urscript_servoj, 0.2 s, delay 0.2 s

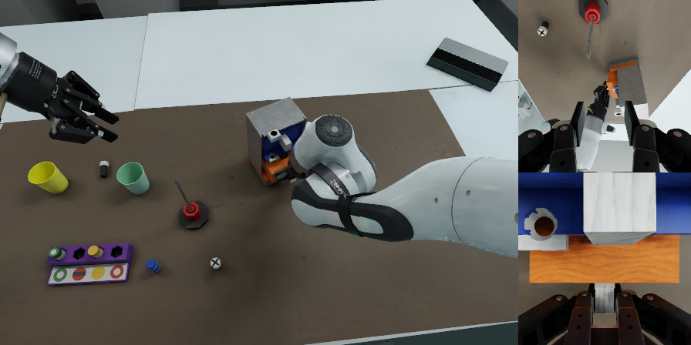R joints 18 11 7 -127 -7 155 11, 565 -140 66, 29 11 -95, 35 -94 0, 19. L joints -16 -10 6 -102 -29 98 -98, 521 237 391, 5 -50 -86, 100 9 0, 42. Camera 145 -5 810, 51 -5 -86, -10 -99 0
servoj([0.3056, 0.1890, 0.1171, -2.2110, -0.1214, 2.7104, 0.1856]) # right
rq_move(199) # right
servoj([-0.2834, -0.1687, 0.1054, -1.7777, -0.5062, 1.7170, -1.7106]) # left
rq_move(134) # left

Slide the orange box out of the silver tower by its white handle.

servoj([0.3052, 0.1912, 0.1167, -2.2088, -0.1209, 2.7095, 0.1843]) # right
rq_move(156) # right
rq_move(135) # left
